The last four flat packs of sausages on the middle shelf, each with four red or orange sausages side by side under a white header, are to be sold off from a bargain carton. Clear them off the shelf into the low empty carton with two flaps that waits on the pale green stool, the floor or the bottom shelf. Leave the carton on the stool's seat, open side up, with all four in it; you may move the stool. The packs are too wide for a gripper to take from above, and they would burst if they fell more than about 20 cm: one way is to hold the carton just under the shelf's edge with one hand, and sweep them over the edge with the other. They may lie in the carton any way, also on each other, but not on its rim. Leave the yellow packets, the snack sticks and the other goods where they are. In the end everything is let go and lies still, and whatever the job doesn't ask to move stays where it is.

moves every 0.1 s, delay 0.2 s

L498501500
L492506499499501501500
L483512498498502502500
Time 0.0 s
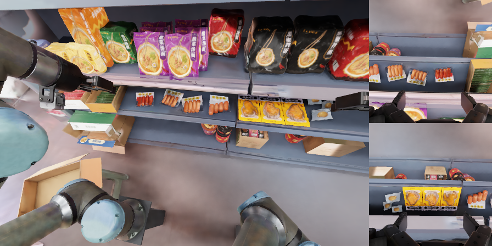C558 R605588307508589545401500517087 L426586338510588547402502518088

L473519496497503503500
L466524495496504504500
L460529491495505504500
L455532488495506503500
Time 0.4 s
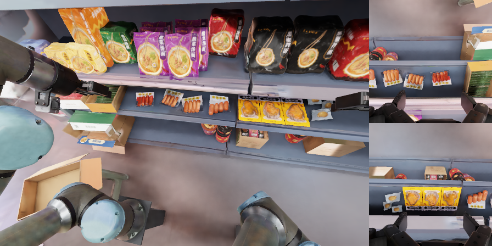C558 R605588307508589545401500517087 L418592336509590544402499521088

L452533483496507502500
L451534480496507502500
L452534476497507501500
L453533473498506500500
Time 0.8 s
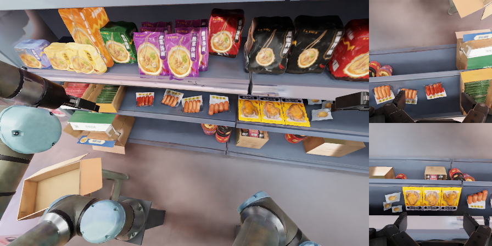C558 R605588307508589545401500517087 L400604331509592538404497529088

L456532470500506499500
L460529469501506499500
L464527470502506498500
L469523471502505498500
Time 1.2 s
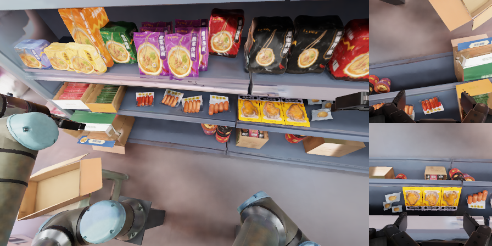C558 R605588307508589545401500517087 L384616320512593536407498537088

L475520474502504499500
L481516477503503500500
L487512483503502500500
L492507489
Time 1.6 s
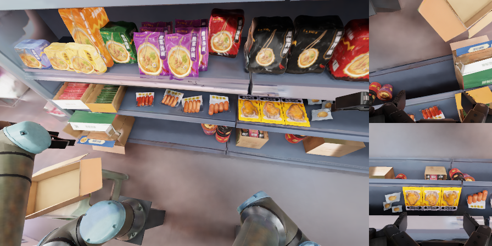C558 R605588307508589545401500517087 L374623310515591538409498542088

L497503496
hold
hold
hold
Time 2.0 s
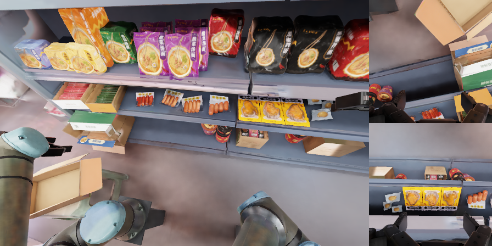C558 R605588307508589545401500517087 L372625307516591539410497543088

hold
L499501500
L495502500499502500500
L489503499499503501500
L482504498498505502500
L476506497498506502500
L470509496497508503500
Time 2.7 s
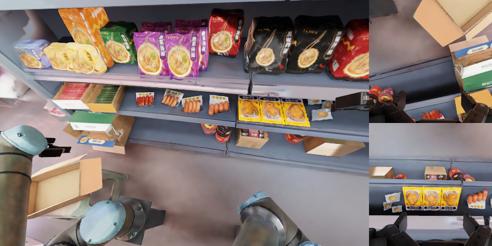C558 R605588307508589545401500517087 L369626307516591538411497546088

L465512494497508503500
L461514491497509502500
L457517488497510501500
L454520484498512501500
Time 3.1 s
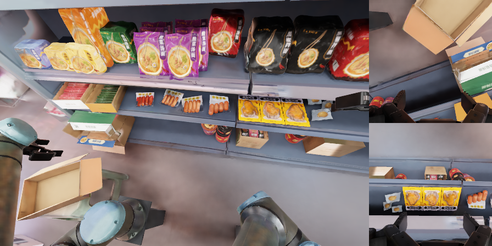C558 R605588307508589545401500517087 L357631305517593532416496555088

L451523480498513501500
L450526475499513500500
L450529472499513499500
L451532467500513498500
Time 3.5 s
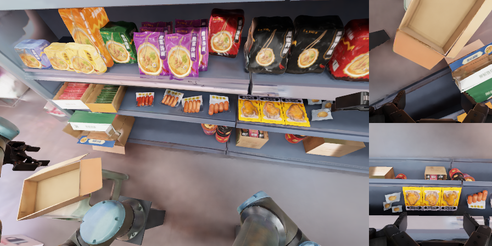C558 R605588307508589545401500517087 L339639298521594527426497568088

L452535464501514498500
L454537459502514498500
L458539457503513497500
L462539454503512497500
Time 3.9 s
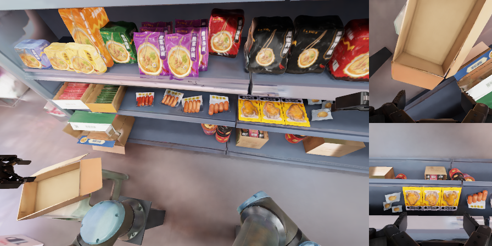C558 R605588307508589545401500517087 L322652285528593524439498579088

L467539454504512496500
L472538454505511497500
L476538455506510497500
L481535458506509497500
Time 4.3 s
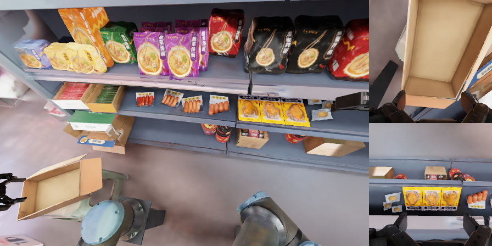C558 R605588307508589545401500517087 L309667268536590523452496588088

L484532462505508497500
L489527467505507498500
L492523472504505499500
L495516479503504499500
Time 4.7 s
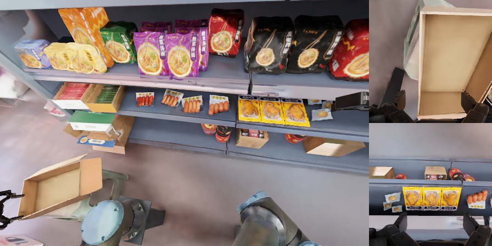C558 R605588307508589545401500517087 L304679254541587526461491592088

L496510487
L498504494
L499501498
hold
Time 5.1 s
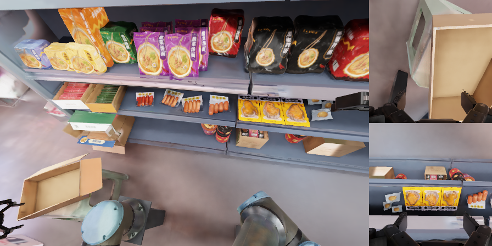C558 R605588307508589545401500517087 L302683248543586527464489593088

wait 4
L504514505
L516545513501501500500
L530570521
L531563518
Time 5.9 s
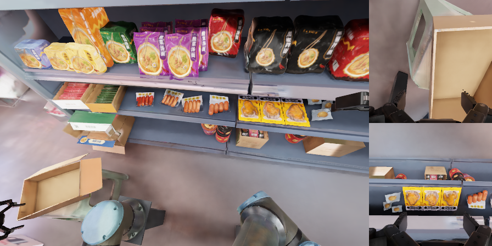C558 R605588307508589545401500517087 L304689250543586527465489593088

L518532510
L506508503
hold
hold
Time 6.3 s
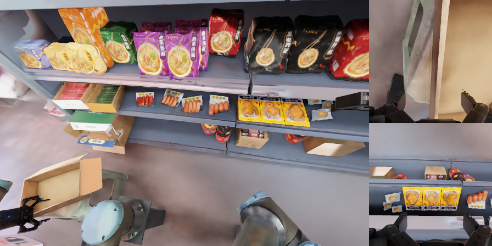C558 R605588307508589545401500517087 L311705254543586527465488593088

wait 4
L500500500500500500460
L500500500500500500460
L500500500500500500460
L500499500500500500460
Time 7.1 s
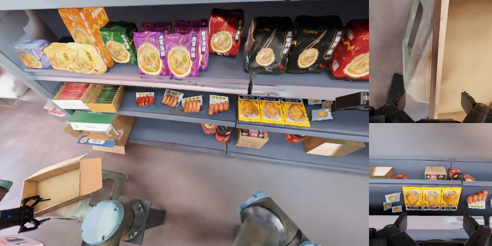C558 R605588307508589545401500517087 L311705254543586527465488593072

L500499500500500500460
L500500500500500500460
L500500500500500500468
L500500500500500500483
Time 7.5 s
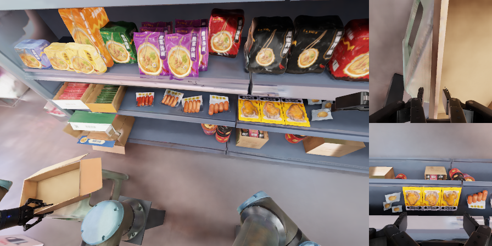C558 R605588307508589545401500517087 L311705254543586527465488593018

L500500500500500500493
L500500500500500500494
L500497500500500500494
L501494500
L507487504501497499494
L512481508502494499494
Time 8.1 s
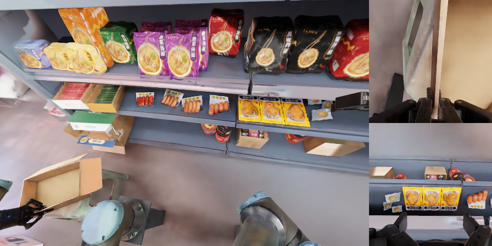C558 R605588307508589545401500517087 L312704254543586527465488593007

L523474514504489498494
L529469517506486498494
L536466522507483497494
L538466524507481497494
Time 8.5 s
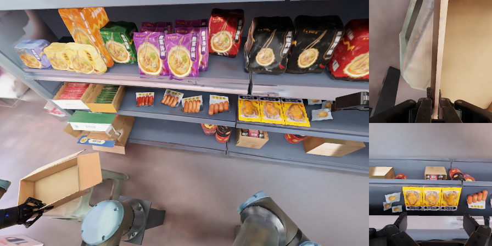C558 R605588307508589545401500517087 L319695259542584536454485588007

L540467526507481496494
L540467526508481497494
L535470523507483497494
L530473520506485498494
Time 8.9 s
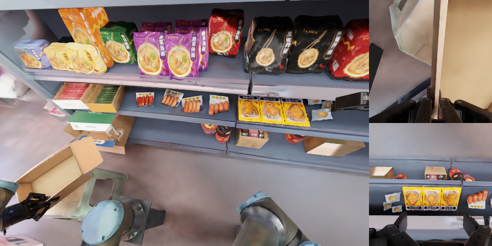C558 R605588307508589545401500517087 L333683268535578553434480573007

L520482514504490498494
L515487510503493499494
L507494505502496499494
L503497502
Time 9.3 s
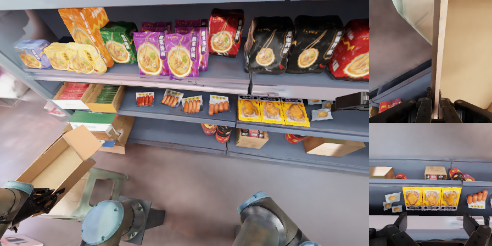C558 R605588307508589545401500517087 L342676274528573562423478560007

hold
hold
hold
hold
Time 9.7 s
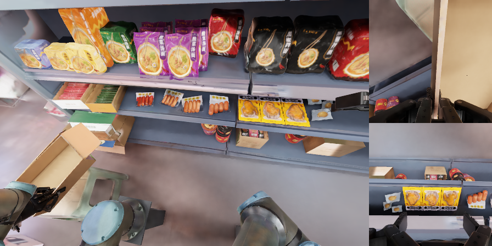C558 R605588307508589545401500517087 L343675275527573563422478559007

L501501502499501500494
L506504508498504500494
L514509517497508500494
L522513526497513499494
L530517532495516499494
L538520535494520499494
L545522536493522500494
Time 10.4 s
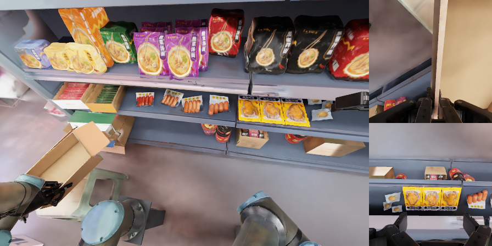C558 R605588307508589545401500517087 L350679283536575555431481570007

L551524534492525500494
L556525531492526501494
L559525526491528501494
L561525521492528502494
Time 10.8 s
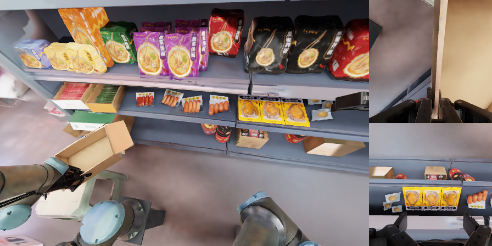C558 R605588307508589545401500517087 L368688296550579534456489589007

L560524515492529503494
L558523508492528504494
L554521503492528505494
L550519498493526505494
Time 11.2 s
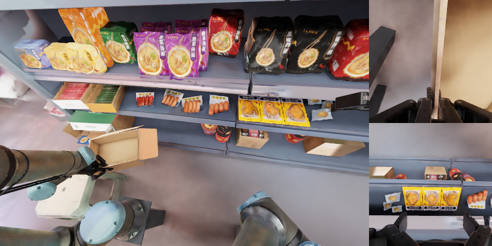C558 R605588307508589545401500517087 L390697302555583506491498600007

L544517495495524505494
L537514493496522505494
L530512492497519505494
L524510492497516504494
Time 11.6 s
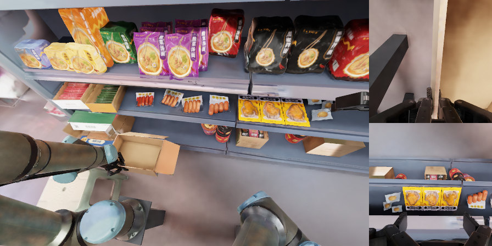C558 R605588307508589545401500517087 L407703301548586484523506597007

L517508493498511503494
L510504496499507502494
L503502498
L500500500
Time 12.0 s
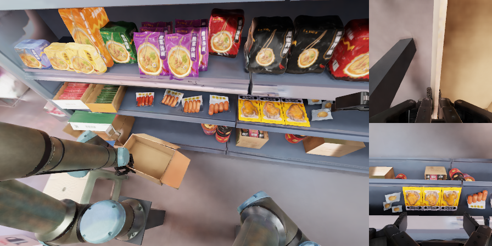C558 R605588307508589545401500517087 L415706298541587474538510592007

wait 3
L503501503
L511503511
L525506521502500501494
L539507530504501502494
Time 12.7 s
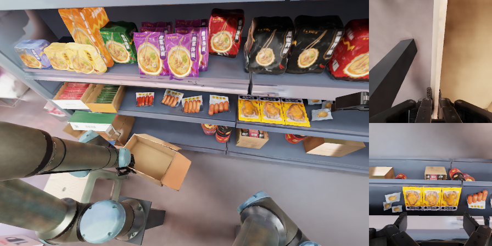C558 R605588307508589545401500517087 L416706299540588473539510592007

L554508533505501501494
L567509531505501500494
L579508526505501498494
L588506516505502497494
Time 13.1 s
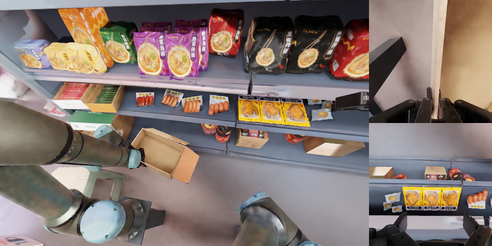C558 R605588307508589545401500517087 L434709311539590478539505592007

L592503504503502495494
L591501493501502494494
L585499483500502493494
L576498476499503493494
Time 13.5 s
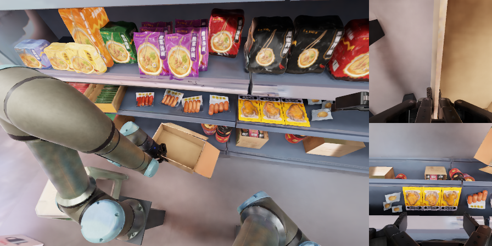C558 R605588307508589545401500517087 L467711314543588481542499591007

L563497473498503494494
L546498475498502495494
L529498484499501497494
L512500492
